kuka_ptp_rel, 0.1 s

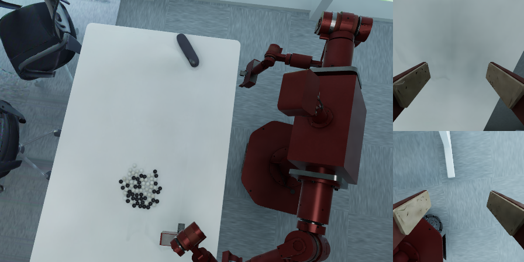R joints 118 -77 -86 -77 19 53 -8, 426 -398 -266, 32 3 -95, -2 -100 -3, 74. L joints 5 56 -56 -98 -57 120 43, 552 490 93, 1 1 -100, -99 -16 -1, 74. Base. Camera 528 320 1371, 5 -21 -98, -97 -24 0

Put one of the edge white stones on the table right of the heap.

SET_base({forward 4.6, left -2.1, turn_left -0.38})
